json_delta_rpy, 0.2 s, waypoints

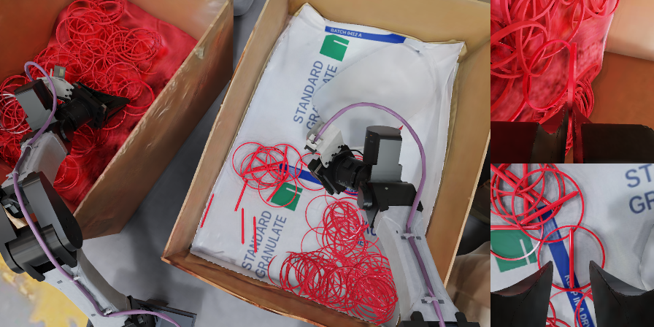R 411 -64 229, 28 64 -72, 90 -43 -3, 37. L 470 412 177, 77 -29 -57, 47 -34 81, 3. Camera 231 57 1097, 17 4 -98, 23 -97 0

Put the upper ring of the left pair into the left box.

{"right": {"position": {"x": -2.6, "y": -0.1, "z": -25.9}, "rotation": {"roll": -0.8, "pitch": -0.3, "yaw": -0.6}}, "left": {"position": {"x": -0.6, "y": 0.4, "z": 0.3}, "rotation": {"roll": -0.1, "pitch": 0.0, "yaw": 0.3}, "grip": 0.38}}
